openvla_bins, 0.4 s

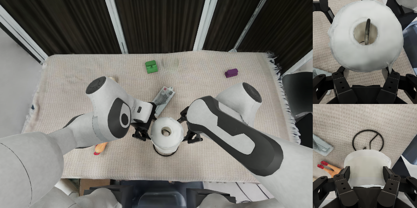R 103 108 717, -46 43 78, 18 90 -39, 63. L -17 104 726, 46 48 75, -31 88 -37, 63. Camera 888, -3 -40 -92

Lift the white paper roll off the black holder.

130 96 63 128 128 128 188 131 95 62 128 128 128 189
